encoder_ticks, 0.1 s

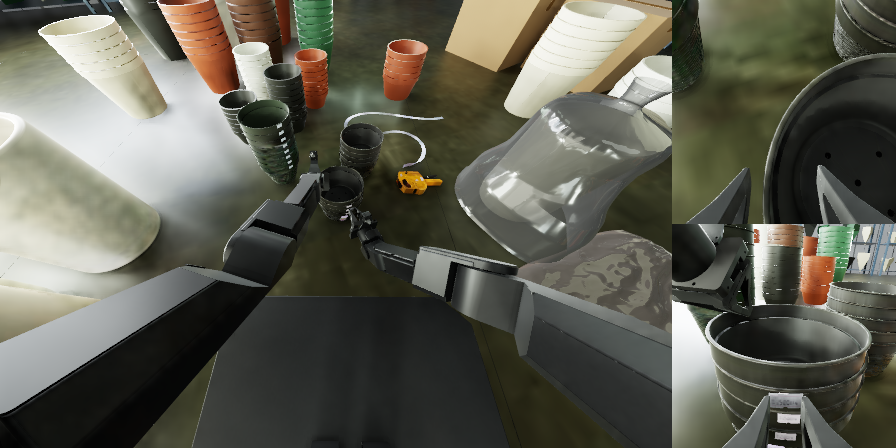R joints -30 10 80 -44 -58 -19 -43, 618 -33 177, 92 39 0, 39 -92 2, 20. L joints 40 5 -16 30 12 14 -25, 756 109 192, 71 0 -71, 2 -100 2, 40. Torso joints 323. Base. Camera 218 24 768, 50 1 -86, 1 -100 -1
1710,2157,2960,1546,1383,1831,1555,20,2504,2111,1866,2391,2190,2202,1769,40,323,0,0,2048

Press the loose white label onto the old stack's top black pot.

1710,2150,2959,1561,1383,1837,1555,15,2513,2111,1866,2367,2191,2202,1785,39,323,0,0,2048
